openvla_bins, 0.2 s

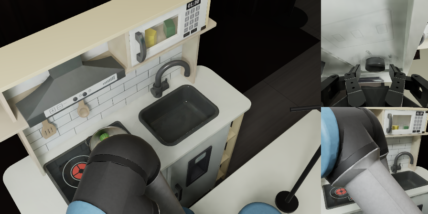R -28 261 1057, 18 -60 78, 21 -75 -63, 54. Camera 914, 0 -64 -77

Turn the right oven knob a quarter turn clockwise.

128 128 128 128 128 128 163
